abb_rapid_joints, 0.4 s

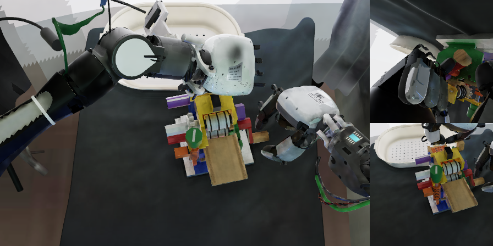R joints -40 -54 60 16 23 -49, 433 -99 71, -21 68 -70, -95 -30 -1, 34, tips 14 104 81, 16 44 86, 20 76 14, 36 76 4, 53 77 -6. L joints -1 -81 78 143 -42 -47, 490 10 169, -26 -5 -97, 28 -96 -3, 0, tips 43 -81 56, 37 -54 60, 22 -65 6, 36 -66 -10, 51 -64 -22. Camera 148 15 843, 36 5 -93, 8 -100 -2
T_ROB_R: MoveAbsJ [-39.6,-54.5,59.7,15.6,23.2,-49.4], vmax, fine, tool0;
T_ROB_R: g_MoveTo 34.3;
T_ROB_R: Set_thumb [13.7,104.0,81.0];
T_ROB_R: Set_index [16.2,43.8,85.7];
T_ROB_R: Set_middle [20.0,76.1,13.7];
T_ROB_R: Set_ring [35.9,76.3,4.1];
T_ROB_R: Set_little [52.8,76.7,-5.8];
T_ROB_L: MoveAbsJ [-1.4,-80.7,78.3,143.4,-42.0,-47.3], vmax, fine, tool0;
T_ROB_L: g_MoveTo 0.0;
T_ROB_L: Set_thumb [42.6,-80.9,56.1];
T_ROB_L: Set_index [36.6,-54.2,59.8];
T_ROB_L: Set_middle [22.1,-65.3,5.9];
T_ROB_L: Set_ring [36.0,-66.0,-10.0];
T_ROB_L: Set_little [51.0,-64.3,-22.3];

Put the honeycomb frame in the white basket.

T_ROB_R: MoveAbsJ [-36.2,-39.9,49.0,18.6,25.1,-58.5], vmax, fine, tool0;
T_ROB_R: g_MoveTo 40.4;
T_ROB_R: Set_thumb [13.8,103.8,80.9];
T_ROB_R: Set_index [16.3,44.6,85.5];
T_ROB_R: Set_little [52.8,76.7,-5.9];
T_ROB_L: MoveAbsJ [-1.4,-87.9,100.1,129.6,-52.2,-34.9], vmax, fine, tool0;
T_ROB_L: g_MoveTo 47.5;
T_ROB_L: Set_thumb [43.1,-96.4,61.0];
T_ROB_L: Set_index [38.4,-43.3,63.9];
